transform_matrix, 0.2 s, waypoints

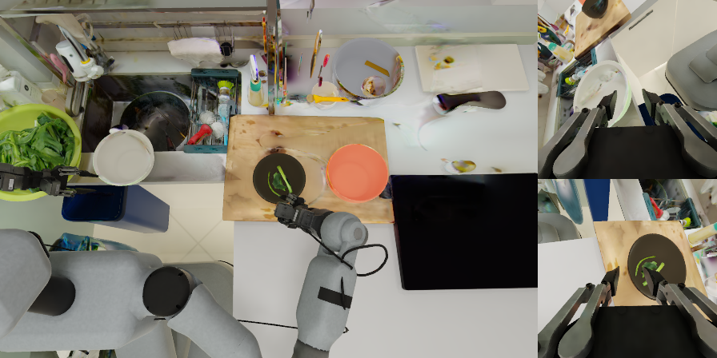R 239 -463 143, 41 43 -80, 90 -30 30, 45. L 328 140 116, 11 -70 -71, -88 27 -40, 44. Camera 39 -426 1109, 28 -1 -96, -2 -100 0
right matrix: 0.111 0.904 0.412 0.239 0.851 -0.300 0.430 -0.463 0.513 0.303 -0.803 0.143; gripper: 0.045
left matrix: -0.471 -0.875 0.111 0.328 -0.663 0.268 -0.699 0.140 0.582 -0.403 -0.706 0.116; gripper: 0.044

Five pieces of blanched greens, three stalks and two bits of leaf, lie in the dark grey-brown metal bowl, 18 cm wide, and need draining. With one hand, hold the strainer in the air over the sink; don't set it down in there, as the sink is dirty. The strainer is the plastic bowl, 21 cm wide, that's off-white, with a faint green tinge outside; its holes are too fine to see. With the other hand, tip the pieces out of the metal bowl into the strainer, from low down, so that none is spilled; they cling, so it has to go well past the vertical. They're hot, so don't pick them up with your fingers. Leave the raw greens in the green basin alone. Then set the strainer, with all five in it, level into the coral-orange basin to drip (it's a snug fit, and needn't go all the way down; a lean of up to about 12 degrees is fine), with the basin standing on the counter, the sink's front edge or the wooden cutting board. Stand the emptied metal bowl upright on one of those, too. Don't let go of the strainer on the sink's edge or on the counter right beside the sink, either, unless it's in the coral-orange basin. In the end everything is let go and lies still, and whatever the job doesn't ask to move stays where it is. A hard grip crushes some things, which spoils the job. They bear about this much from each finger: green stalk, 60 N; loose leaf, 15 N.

right matrix: 0.109 0.906 0.408 0.240 0.852 -0.297 0.431 -0.461 0.512 0.301 -0.804 0.137; gripper: 0.044
left matrix: -0.468 -0.877 0.112 0.329 -0.664 0.265 -0.700 0.135 0.584 -0.402 -0.706 0.112
